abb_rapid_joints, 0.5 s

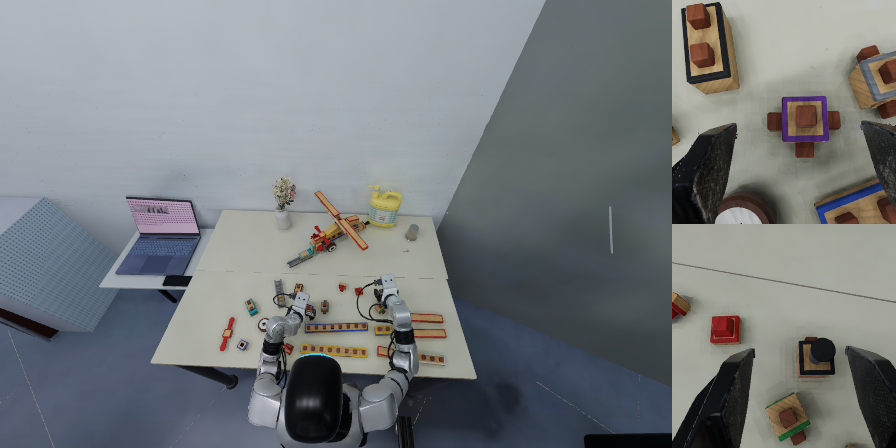R joints -47 -39 -3 3 36 79 6, 407 -214 116, 72 14 -68, 19 -98 0, 51. L joints -38 17 1 -16 -62 92 42, 343 97 57, 63 -17 -75, -28 -96 -2, 73. Camera -57 -44 1066, 65 2 -76, 3 -100 -1
T_ROB_R: MoveAbsJ [-47.4,-38.9,-3.0,3.3,35.6,78.7,5.7], vmax, fine, tool0;
T_ROB_R: g_MoveTo 50.7;
T_ROB_L: MoveAbsJ [-37.6,16.8,1.0,-16.1,-62.1,91.6,42.4], vmax, fine, tool0;
T_ROB_L: g_MoveTo 72.7;

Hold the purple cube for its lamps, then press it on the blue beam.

T_ROB_R: MoveAbsJ [-50.1,-24.9,0.7,6.6,32.3,77.9,-3.8], vmax, fine, tool0;
T_ROB_R: g_MoveTo 51.5;
T_ROB_L: MoveAbsJ [-53.9,39.4,-26.7,-6.1,-65.5,83.8,17.3], vmax, fine, tool0;
T_ROB_L: g_MoveTo 73.2;
